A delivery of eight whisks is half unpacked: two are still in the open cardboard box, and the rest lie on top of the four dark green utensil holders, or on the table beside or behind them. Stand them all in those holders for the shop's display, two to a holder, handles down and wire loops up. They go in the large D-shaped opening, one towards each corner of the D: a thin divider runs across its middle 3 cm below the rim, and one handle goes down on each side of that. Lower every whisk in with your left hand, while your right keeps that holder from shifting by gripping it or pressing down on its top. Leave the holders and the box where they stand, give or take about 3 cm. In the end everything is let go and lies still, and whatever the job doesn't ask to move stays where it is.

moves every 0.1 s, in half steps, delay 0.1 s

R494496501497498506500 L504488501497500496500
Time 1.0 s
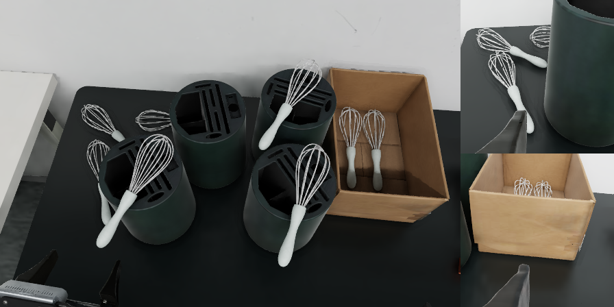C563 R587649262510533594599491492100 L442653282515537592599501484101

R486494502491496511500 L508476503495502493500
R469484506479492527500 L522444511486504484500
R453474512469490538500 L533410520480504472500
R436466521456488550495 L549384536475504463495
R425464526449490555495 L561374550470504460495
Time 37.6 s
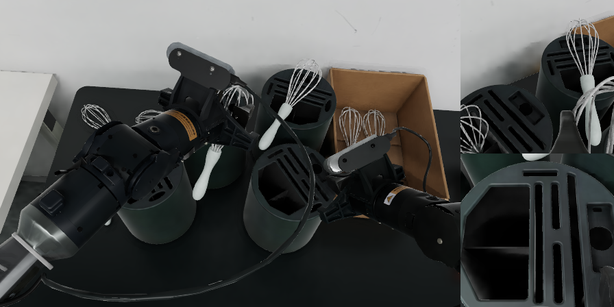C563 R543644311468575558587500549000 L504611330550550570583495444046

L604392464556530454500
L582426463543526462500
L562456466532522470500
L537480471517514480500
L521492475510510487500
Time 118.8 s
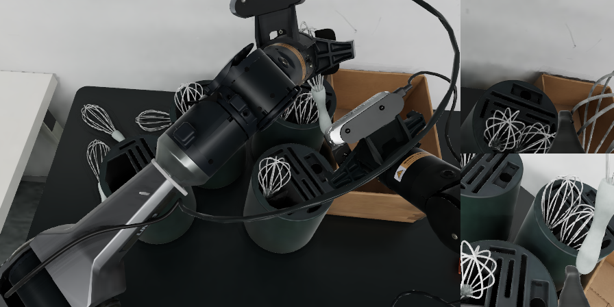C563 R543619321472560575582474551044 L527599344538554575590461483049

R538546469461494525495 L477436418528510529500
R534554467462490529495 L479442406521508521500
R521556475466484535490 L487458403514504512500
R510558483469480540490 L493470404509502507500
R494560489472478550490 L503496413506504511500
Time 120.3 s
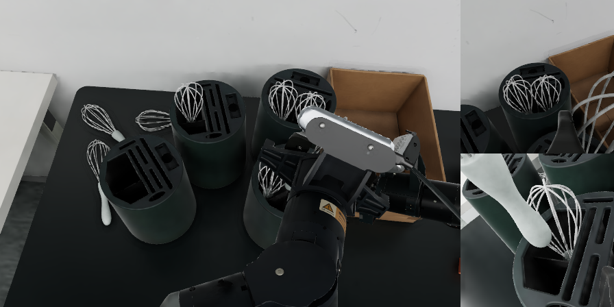C563 R541642310418542538555542572000 L531600307532544584590513458049

R510504503493504507500 L496494499
R510504503493504507505 L496494499
R510504503493504507500 L498494498
R510504503493504507500 L498494498
R510504503493504507500 L498494498
R510504503493504507500 L498494498
R508504503495504505500 L496494499
R506502501 L498496498
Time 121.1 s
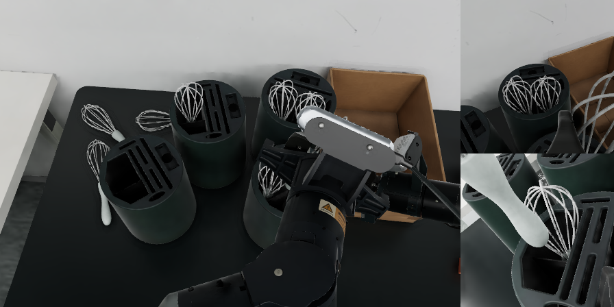C563 R542643311417542538555544571000 L531599307533544584590513458049

hold
hold
hold
hold
R500510500 L498504498496498499500
R500520500 L497506494494498499500
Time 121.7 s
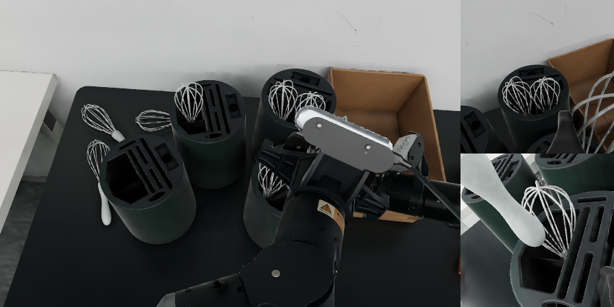C563 R542643311417541538555545570000 L531599307533543584590512458049

R502528500 L495512495492496499500
R502530500 L493518493488496500500
R502532500 L491526495490494499500
R504532497 L492530497492494499500
R504530499 L490540499494492501500
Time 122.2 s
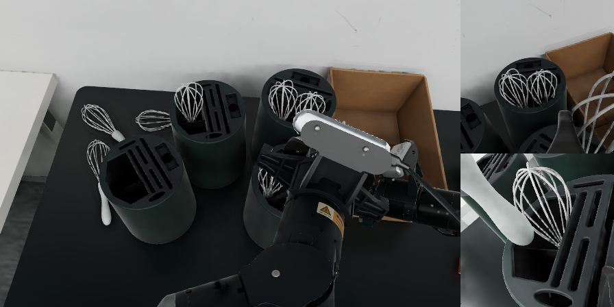C563 R542648310417540538554547570000 L531601306533546582590510459049

R504532497 L490544499496494501500
R504532497 L490554501498492500500
R506534497497500494500 L492564503500492500500
R506534497495500493500 L494576503500490498500
R506536497495500493500 L494588503502486500500
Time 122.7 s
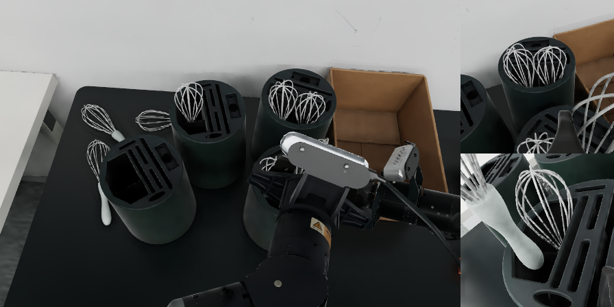C563 R542648310416537539553546571000 L528612306528548583593509463049

R506536497495500493500 L494596503502484500500
R506536497495500493500 L494602503500480502500
R505538495495500491500 L492598503500480502500
R505538495495502491500 L490590503502480502500
R506540497493502491500 L487576506502480502500
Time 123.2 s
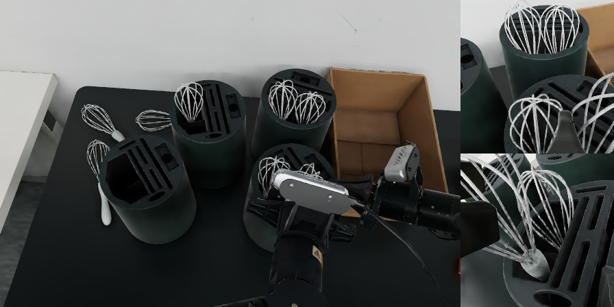C563 R542648310415536539552546572000 L528630305521547585596508472049

R505540495493502491500 L485566506502480502500
R505540495493500491500 L485550506503484504500
R505542495493500491500 L485540506503486504500
R505542495493500491500 L488532504503490506500
R505544495492500489500 L490530503501492506500
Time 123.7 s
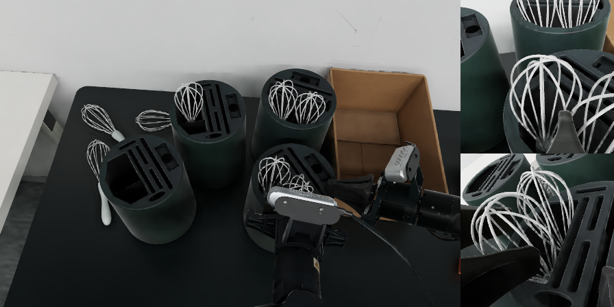C563 R542648310415535539552546572000 L526640306514546588598506481049

R505544495492500489500 L490526501501494506500
R505544495492500489500 L490524501501494506500
R505546495492500489500 L490522501501496506516
R505546495492500489500 L492522501499496508516
R506530497492500489500 L492522501499496508509
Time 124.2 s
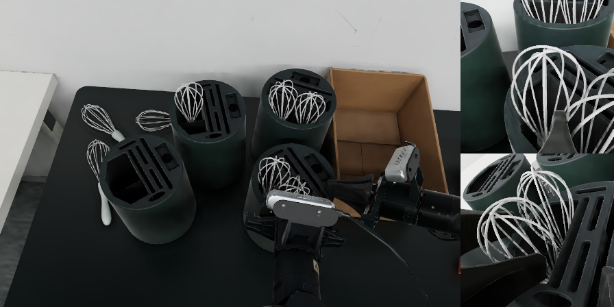C563 R542648310415535539552546572000 L526642306513546588598506482059

R504516499492502489500 L492518503501496506500
R502486502492502489500 L492516503501496506500
R503458506496500488500 L492514501501496506500
R503460506501500490500 L492514501501496506500
R501470504503498494500 L492514503501496506500
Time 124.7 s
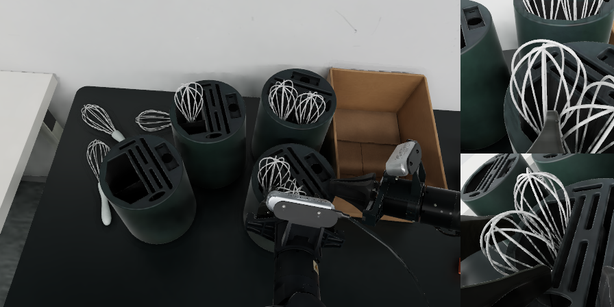C563 R543646311416539538554549569000 L526642306513546588598507482064

R498486500503498494500 L492514503501496506500
R498492500505498493500 L492514503501496506500
R498492500505498495500 L492512503501496506500
R498490502505498495500 L492512503501496506500
R498490502505498495500 L492510503501496504500
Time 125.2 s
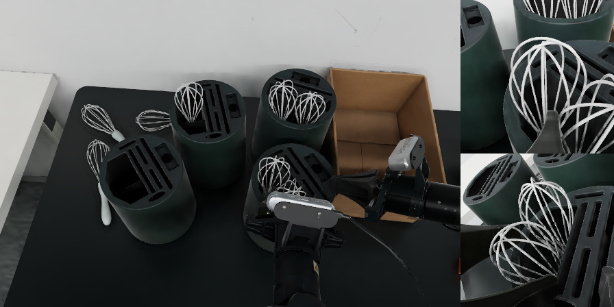C563 R543644311417540538554549568000 L526643306512546588598507482064

R498490502505498495500 L492508501
R498492502507498495500 L492506501
R498492502507498495500 L492506503
R498492502505498495500 L492508503
R498494502505500495500 L492506503
R498494502505500495500 L492506503
R500494502505500495500 L492506503
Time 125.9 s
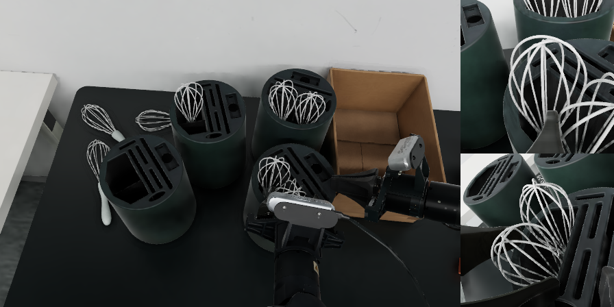C563 R543644311417540538555548569000 L526643306512546588598507482064

R500494500 L492508501
R500496500 L492506503
L492506503
L492506501
L494506501
L494504501
L494504501
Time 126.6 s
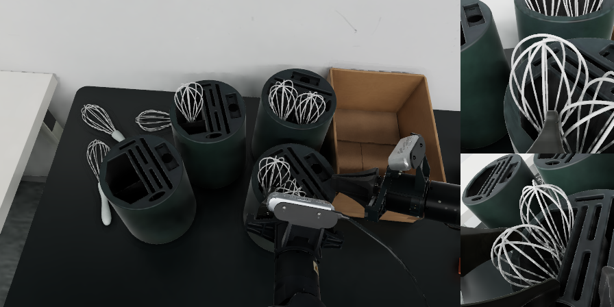C563 R543643311417540539555547569000 L526644306512546588598508483064

L494504503
L494504503
L494504501
L494504501
L494504503
R500498500 L494498501
R500496500 L494492499
R500488500 L495470495
R498480502 L495448491
R495468511502498498500 L492408489499496494500
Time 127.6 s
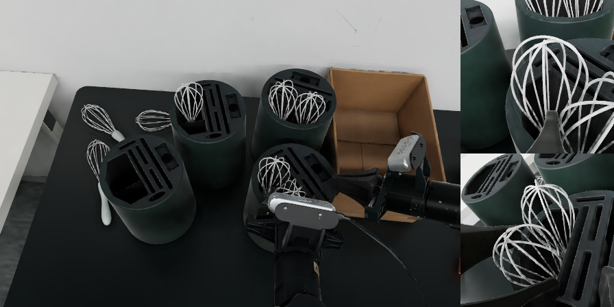C563 R543642311417541539555545570000 L526642306511546588598509483064

R493460521505496495500 L487376490496494486500
R480458545513488488500 L469358510488486469500
R466460567519484479500 L454352530482480456500
R451472575523480475500 L428392564471468449500
R442488576523478475500 L407432591463458448500
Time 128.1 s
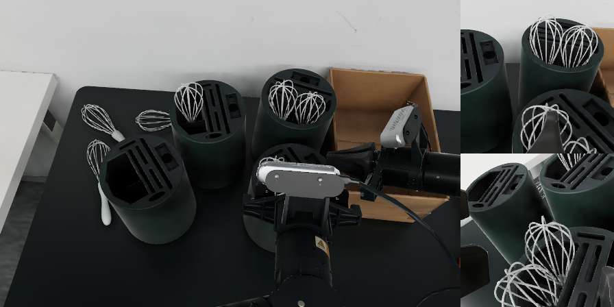C563 R539633319418544536552532579000 L523617307514549586599490490064

R435496569523478477500 L395480607459454453500
R432498563521478479500 L394506611460452455500
R427498558520480481500 L394520611464452458500
R427498556518482483500 L398524612468454458500
R424500554517484488500 L400536612470456460506
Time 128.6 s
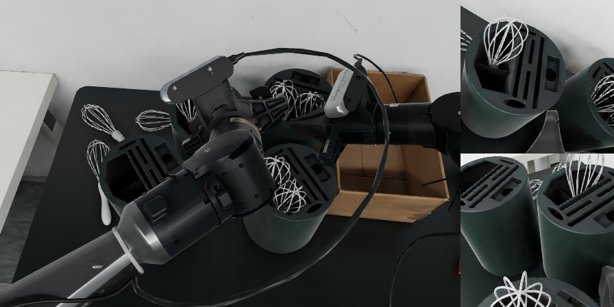C563 R524630332420551530540508591000 L498614330501567574586462533064

R424502554515488490500 L400542610470456460506
R424504550517488492500 L399554604470460460500
R423506546517488492500 L398562600470462460500
R425512546517492494500 L405582589468468460500
R429516546514494496500 L412598580466472458500
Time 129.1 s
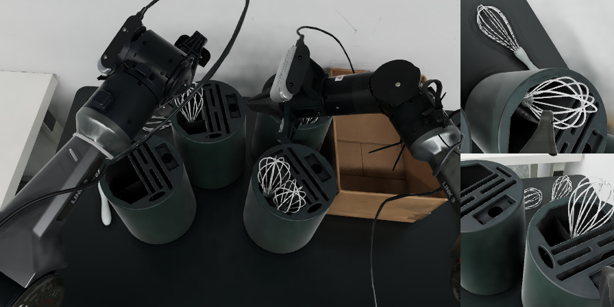C563 R507630342420553528528492596000 L475626352499582557557454568069

R440526546504502501500 L426616566462478457500
R450532549497506508500 L437628559461482453500
R465540543487510510500 L448638547463486450500
R475544538483512512500 L455642542465488448500
R483542526483510508500 L461634537471490451500
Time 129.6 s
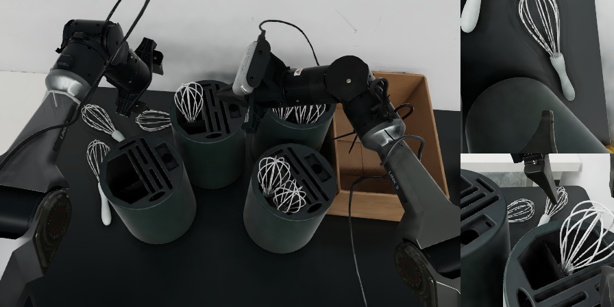C563 R495635350419551529527490596000 L458654364517593533530463588069

R490538519484508504500 L464624535476492453500
R493528511488506502500 L473600528484492458500
R497524504490502499500 L479580523489492463500
R498518502492500499500 L488550518496494472500
R500516500494500499500 L494526517499496480500
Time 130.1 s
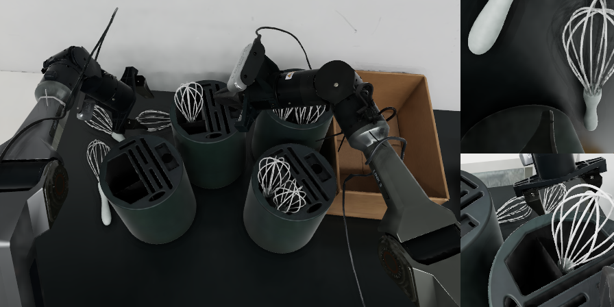C563 R494641353419552528531497595000 L450681369541589520512473596069

R500512500494502499500 L498506514502498488500
R500510502 L500494512505500491500
R500510502 L501490508503500494500
R500508500 L501492506
R498508500 L499492506
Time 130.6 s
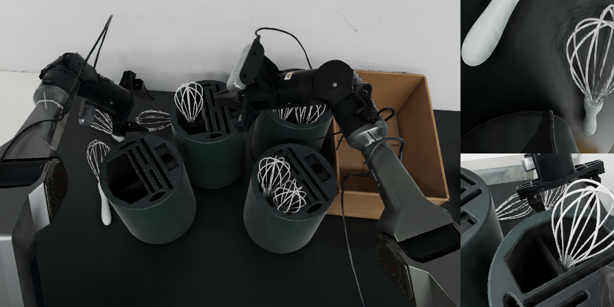C563 R494642353420553528532498595000 L450683370544587520510473596069

R498508500 L499492506
R500508500 L499492506
R500508500 L499492506
R500508500 L499494504
R500508500 L499494504
R500506502 L499494504
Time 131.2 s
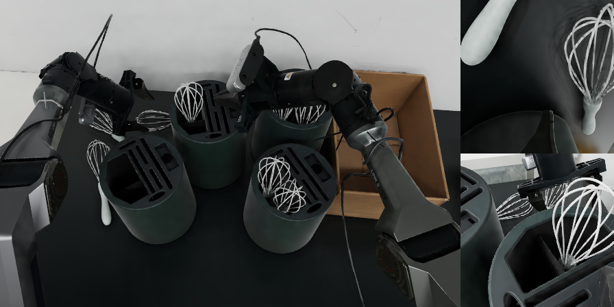C563 R494642352420553527532499595000 L450682370545587520510473596069

R500506502 L499494504
R498504502 L499494504
R498504502 L499496504
R500506500 L500496502
R500508500
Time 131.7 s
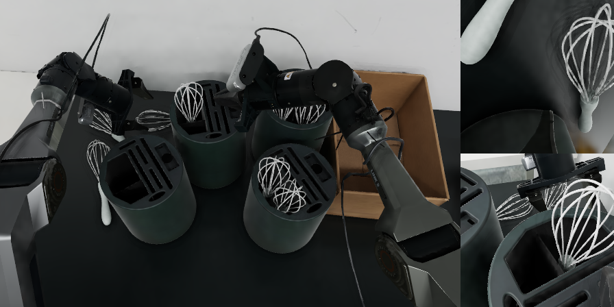C563 R494642353420553528532498595000 L450682370546586521509472596069

R500508500
hold
hold
L502488514504496499500
L501476524508490499500
L496442549522484499500
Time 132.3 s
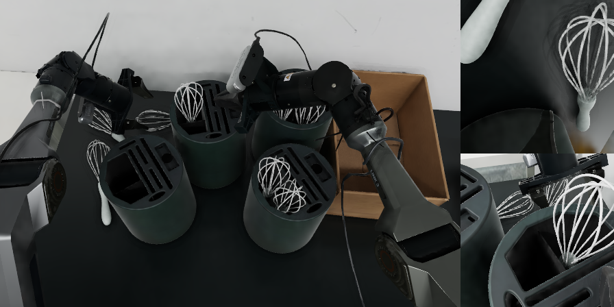C563 R494643352420554527532499595000 L450681371546586522509471595069

L489412570536480499500
L494442543518482496500
L501482506495486493500
L502556484477486495500
L499610480470488500500
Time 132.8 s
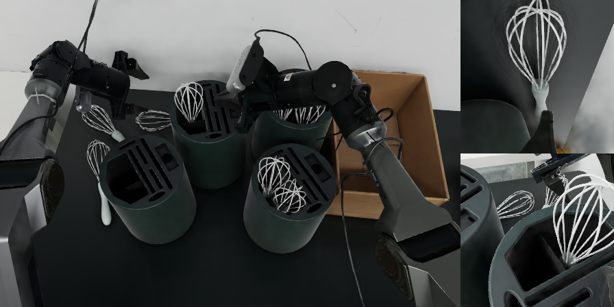C563 R494643352420554527532499595000 L450674378545583533499464593069

L498624488474490503500
L497614494480494505500
L497576504493496505500
L499548510
L502526512
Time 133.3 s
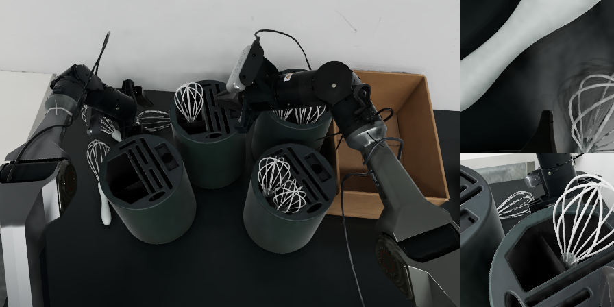C563 R494643352420554527532500595000 L449695374544587521494479598069

L502516512
L503508510
L503504508
L505502505502500502495
L503502506502500502495
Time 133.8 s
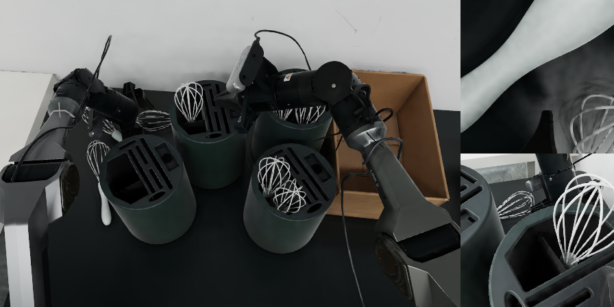C563 R494643352420554527532500595000 L448698375544587522493479598068

L503502506503500504490
L505502505503500504490
L505502505500500502490
L504502503500500502490
L504502501500500502490
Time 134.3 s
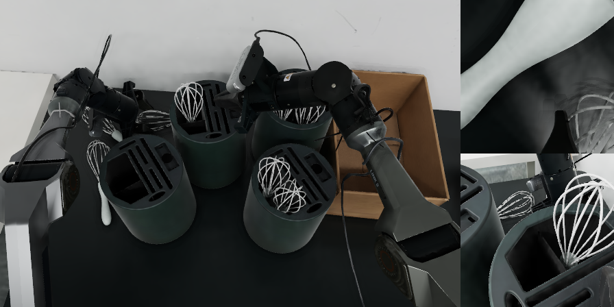C563 R494643352420554527532500595000 L448698376544587523493478597052

L504502501501500504490
L504502501501500504490
L504502499500500502490
L504502499500500502495
L504502499500500502495
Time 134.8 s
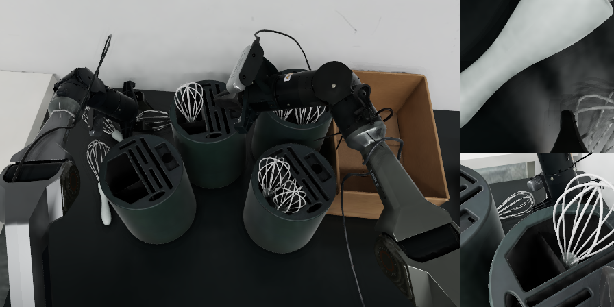C563 R494643352420554527532500595000 L448698376544587523493478597046

L504502499500500502495
L504504499500500502505
L504502499
L504502497
L504504497
L504504497
L504504497
L504504499
L504504499
L504502499
L504502497
L504502497
L504504497
R500496500502500502500 L504496497
R500490500 L503488496
R500474498506500503500 L499458494503502504500
R501456494510500503500 L497426494509504507500
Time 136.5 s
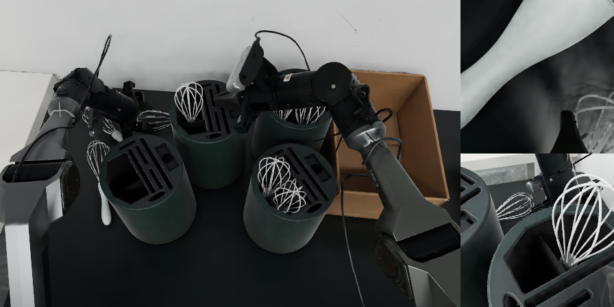C563 R494643353420553527532500595000 L448698375543587523493478597046

R504442487512500498500 L481388513526512517500
R508436481513502494500 L469362528540518525500
R509446479509506491500 L460356536551526534500
R511460478502508488500 L454360536554532541500
R512476480496510488500 L460372530553538548500
